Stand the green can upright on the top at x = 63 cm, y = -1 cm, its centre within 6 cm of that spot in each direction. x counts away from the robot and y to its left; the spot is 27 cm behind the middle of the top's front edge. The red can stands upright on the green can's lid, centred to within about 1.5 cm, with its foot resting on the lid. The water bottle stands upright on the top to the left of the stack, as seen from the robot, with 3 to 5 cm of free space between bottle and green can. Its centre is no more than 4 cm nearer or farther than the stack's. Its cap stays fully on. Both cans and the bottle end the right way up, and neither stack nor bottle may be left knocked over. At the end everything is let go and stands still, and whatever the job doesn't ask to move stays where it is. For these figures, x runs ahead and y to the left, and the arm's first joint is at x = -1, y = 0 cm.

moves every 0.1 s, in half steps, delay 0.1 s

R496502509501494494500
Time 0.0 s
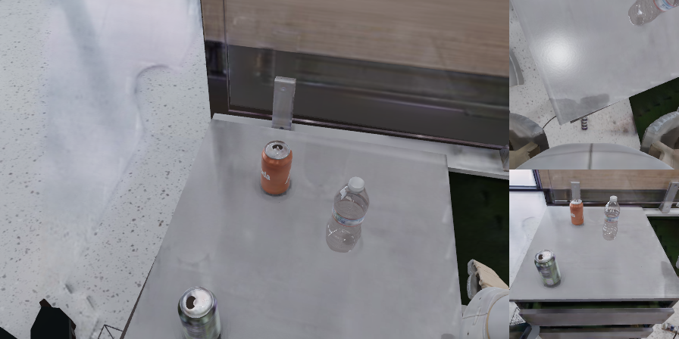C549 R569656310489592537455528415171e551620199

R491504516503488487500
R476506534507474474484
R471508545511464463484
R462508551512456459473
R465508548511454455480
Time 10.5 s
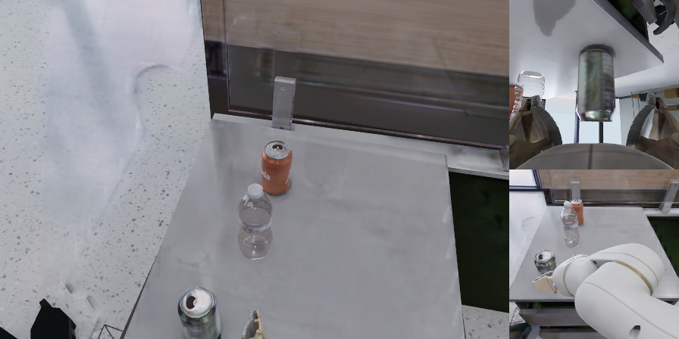C549 R486680321459564565585499553116e549622187

R461536557
R471530545
R480520531
R484514522
R492506512498498500460
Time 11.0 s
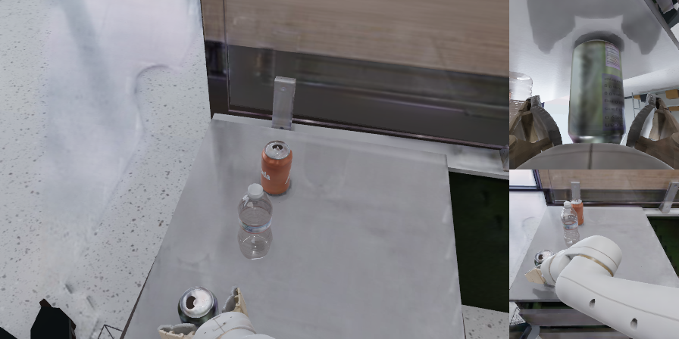C549 R479686331459564565585500553116e547619202

R497502503498498500460
R498498502500500500460
R498498500500500500460
R498498500500500500460
R498498500500500500460
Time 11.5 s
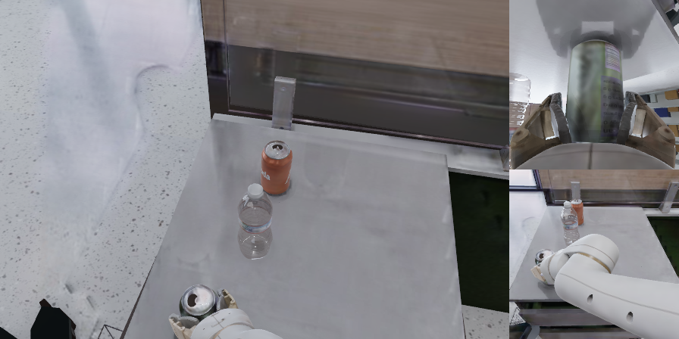C549 R479687332459565564584500554070e547619204

R498498500500500500460
R498500500500500500460
hold
hold
R500488500
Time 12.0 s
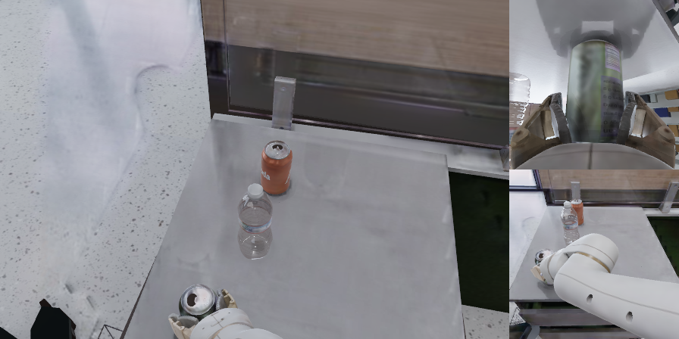C549 R478687332459565564584500554070e547619204

R500476500
R500452502
R500436500
R500440500
R502454502
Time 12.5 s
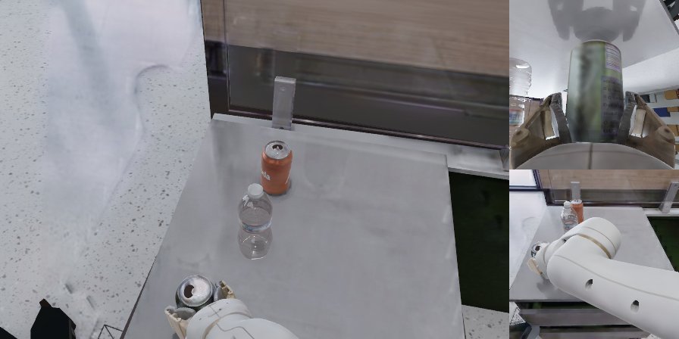C549 R478677332459566563584500554070e548619203

R502476502
R500490500
hold
hold
R518492508
R532488518
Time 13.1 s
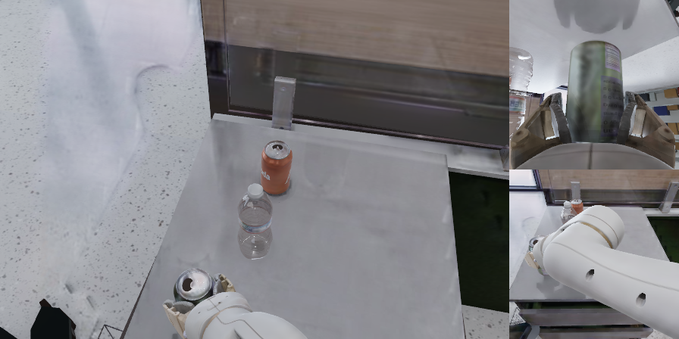C549 R479673332459565564584500554070e548619202

R570484540
R598484557
R617488569500500502490
R620490575500498502490
R620504583498498500490
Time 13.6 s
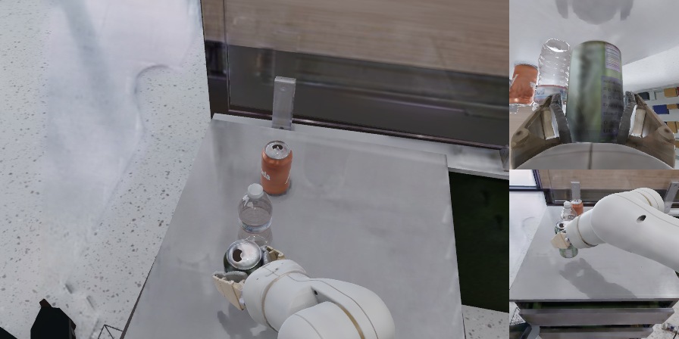C549 R500668344457564564583499556070e551619208

R615514590498498500490
R599544591496498501490
R589566590
R560576563
R538572537498500500490
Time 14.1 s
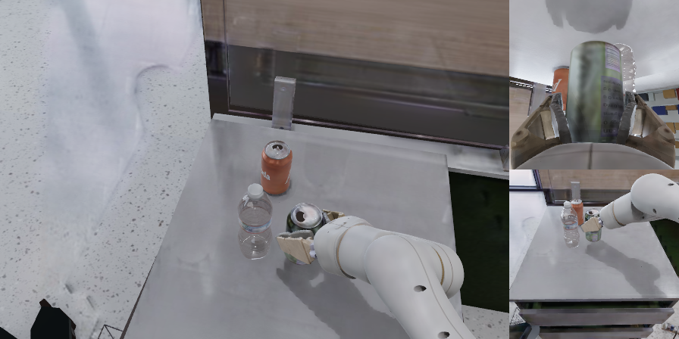C549 R524675366455565562581500559070e553621226

R522554518
R512542508
R506528501
R504522499
R504512499498502500527
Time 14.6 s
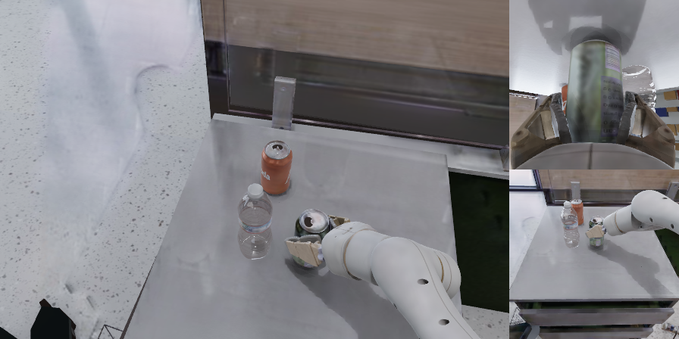C549 R528686369455565562581500559070e554623233

R502508498498502500528
R502506498500500500522
R502504498
R503504497
R504504499
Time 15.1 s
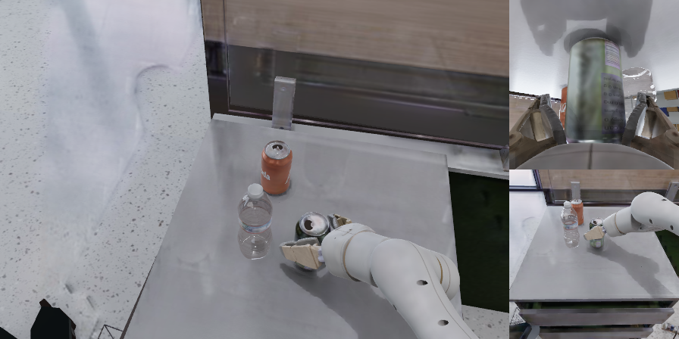C549 R528686369455565562581500559096e555623233

R502504500
hold
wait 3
R508492488
R517484476
R527454466
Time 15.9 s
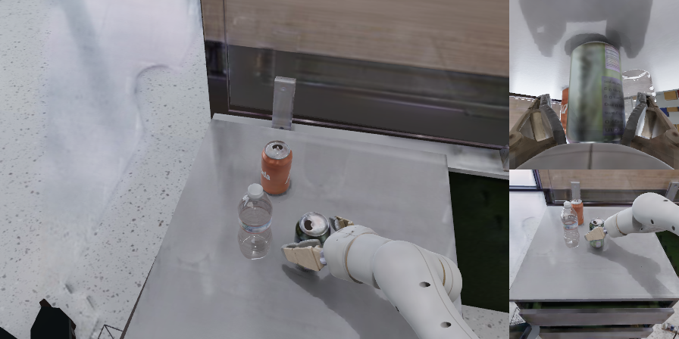C549 R529687368455565561581500559096e555623232

R531430461
R518398496502504500505
R504386528502506500505
R483388565504504499514
R482398590504506499512
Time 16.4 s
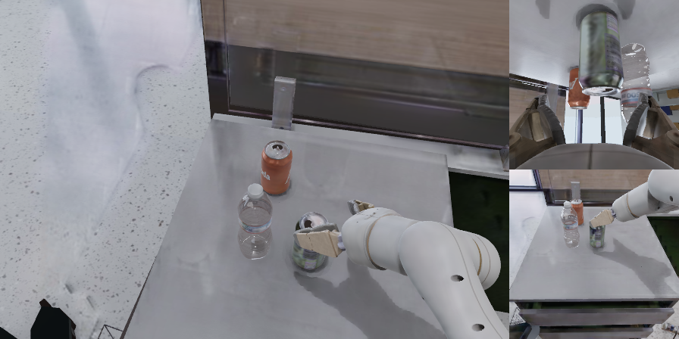C549 R533663369457565563583500556106e553623231

R479438603502508502510
R478470607500510500505
R464520602498510498500
R447552595500510500500
R446568575500508500500
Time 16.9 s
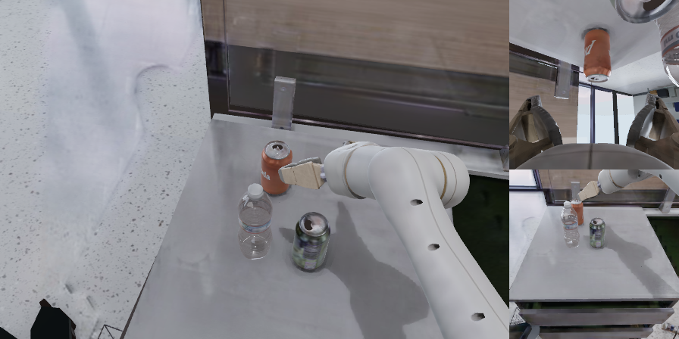C549 R528657392463564567588500548115e549625250

R451572557
R467554538498502500500
R478538523
R490514510
R495506503
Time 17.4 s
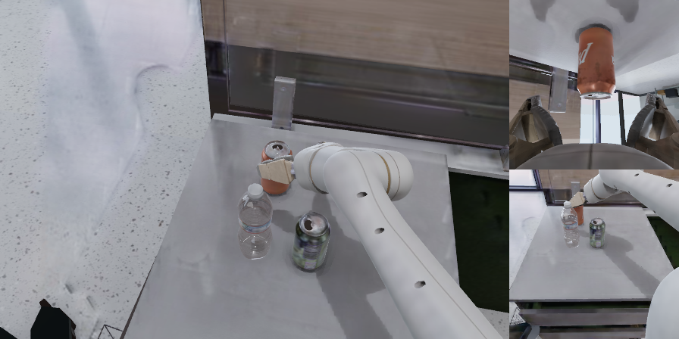C549 R520670403465565568589501545115e545628260

R496500501
hold
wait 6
R496512509
R492524518
R481548535
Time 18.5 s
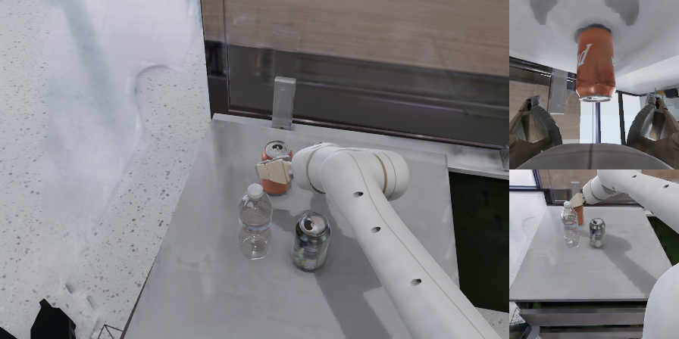C549 R519672405465565568589501545115e545629262

R474564549
R475562544
R481550535
R489530525
R491522516
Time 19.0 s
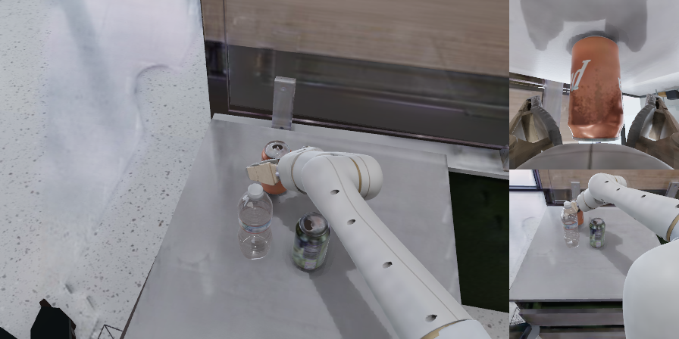C549 R514685414465565568589501545115e542634271

R498508509500500500460
R499502504500500500460
R500498502502500500460
R500498500502500500460
R502500498500500500460
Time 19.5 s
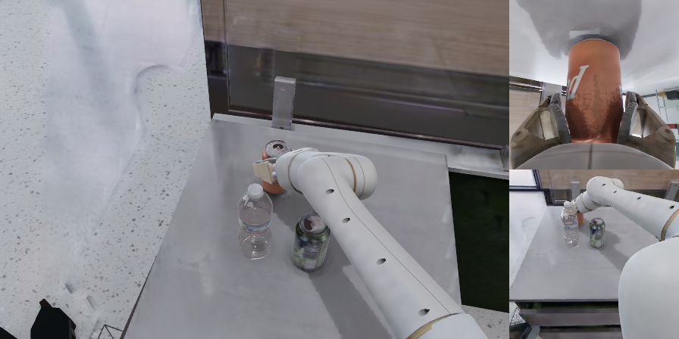C549 R513687416465564568589500545070e542635273

R502500498500500500460
R502500500500500500460
R502500500500500500460
R502482500
R502466500
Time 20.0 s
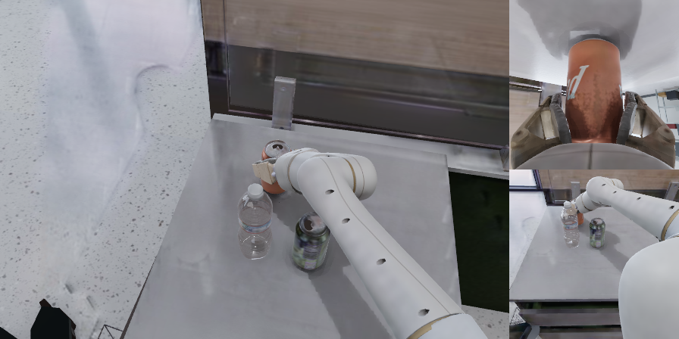C549 R513687416465565568589500545070e541635273

R502432502
R498412502
R499416504
R499436504
R499466504
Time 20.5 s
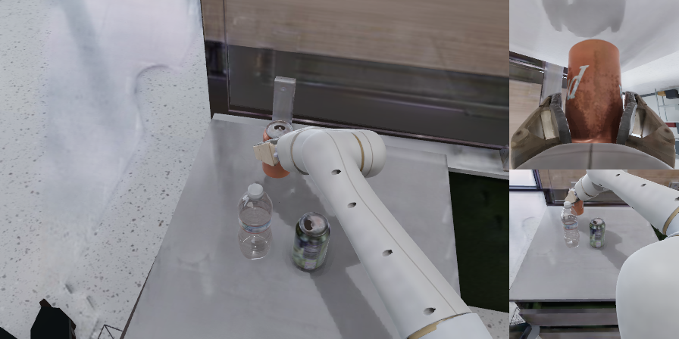C549 R513671415465565568589500545070e540634273

R498486502
hold
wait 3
R502482498
R503464495
R513438465
